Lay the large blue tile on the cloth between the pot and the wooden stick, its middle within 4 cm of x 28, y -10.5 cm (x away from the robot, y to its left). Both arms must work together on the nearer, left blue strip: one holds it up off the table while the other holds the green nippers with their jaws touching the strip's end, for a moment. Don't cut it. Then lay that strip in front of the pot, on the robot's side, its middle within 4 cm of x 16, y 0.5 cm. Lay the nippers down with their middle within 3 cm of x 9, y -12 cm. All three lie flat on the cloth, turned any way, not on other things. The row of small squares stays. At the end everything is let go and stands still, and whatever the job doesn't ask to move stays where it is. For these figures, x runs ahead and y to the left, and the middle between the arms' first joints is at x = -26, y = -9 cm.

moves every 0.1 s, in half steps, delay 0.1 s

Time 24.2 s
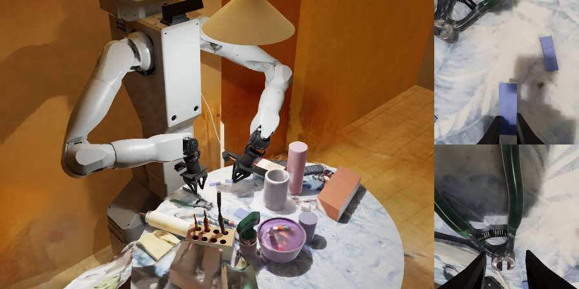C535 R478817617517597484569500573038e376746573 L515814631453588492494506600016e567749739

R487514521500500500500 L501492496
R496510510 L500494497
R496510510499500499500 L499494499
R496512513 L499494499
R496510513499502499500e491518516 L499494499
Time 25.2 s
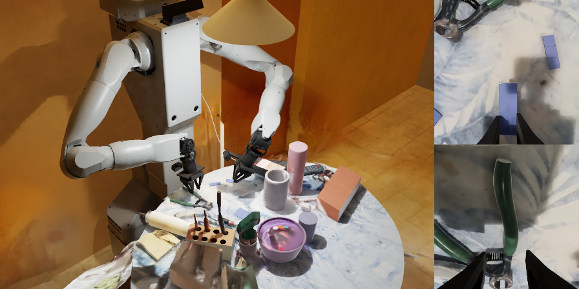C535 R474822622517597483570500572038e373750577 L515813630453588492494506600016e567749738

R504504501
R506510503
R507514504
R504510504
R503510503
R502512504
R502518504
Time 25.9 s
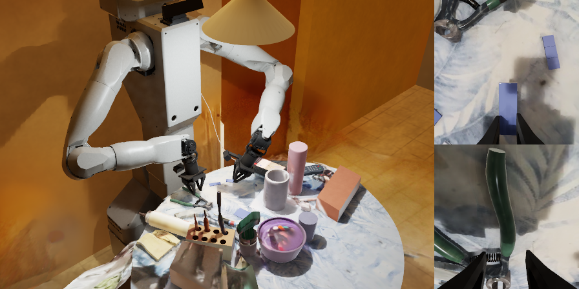C535 R476823622518597482570501571038e374752578 L515813630453588492494506600016e567749738

R500514506
R500512503
R500514503e492512512
R499516501e492512515
R495514509
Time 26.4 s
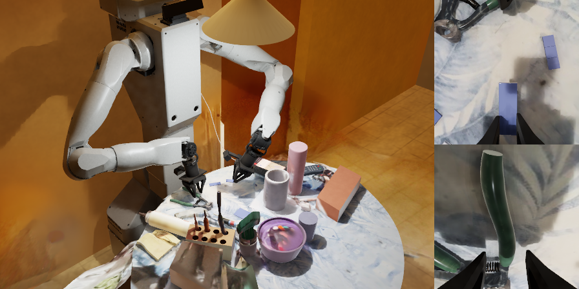C535 R477827622518597482570501571038e374753579 L515813630453588492494506600016e567749738

R499506504
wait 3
R500502500
R499504501
R500502500500498500463
R500502500500498500463
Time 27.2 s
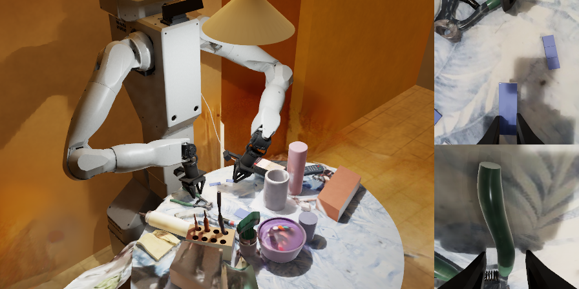C535 R476828622518597482570500571030e374754580 L515813630453588492494506600016e567749738

R500500500500500500478
R499502501500500500484
R500502500500500500484
R500500500500500500484
R501480501500494500490
R500462503500488500490
R503448508500474497490
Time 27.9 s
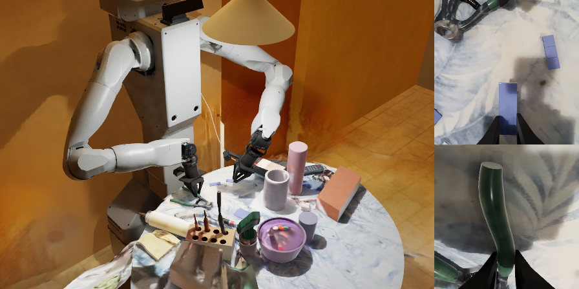C535 R476827624517597484567500574017e374754580 L515813630453588492494506600016e567749738

R509444511497466495490 L499500501
R511454515496464496490
R511464529497466497490
R508476521498480496490e499506504
R510480522498482496490e498510509
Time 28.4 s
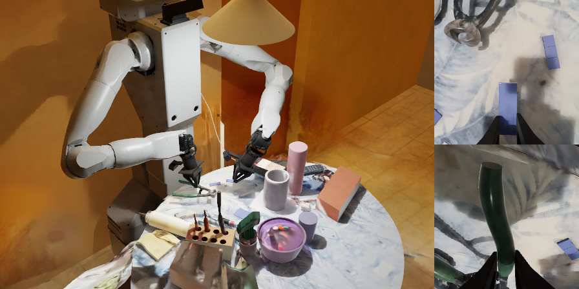C535 R476819629522597489545500590017e374750576 L515813630453588492494506600016e567749738

R507486525498480496490
R502490534501478499490
R508486521500486497490
R513482509496488496490
R512484508496488496490e502508507
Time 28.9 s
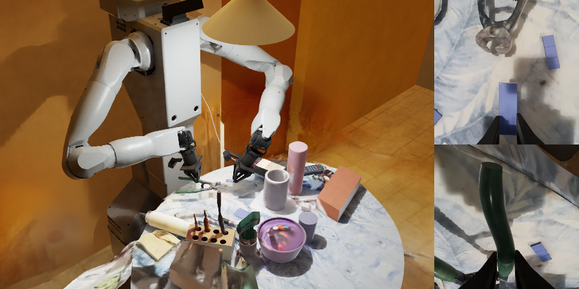C535 R477818635524597493531499595017e374751577 L515813630453588492494506600016e567749738

R508486515500488497490e498510509
R508488515500490497490
R502492518500488497490
R507488517500488497490
R507486507500494497490
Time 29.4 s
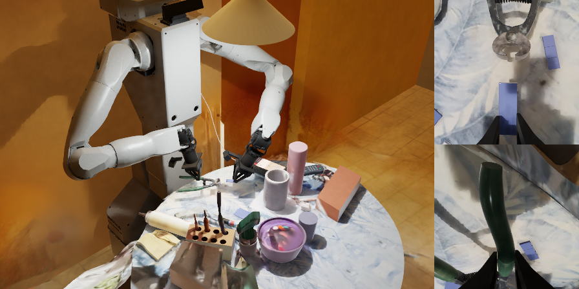C535 R477817638526597495521499598017e375752578 L515813630453588492494506600016e567749738

R508488500
R506490500
R505490497
R505490497
R505490497
R504492498
R501496499
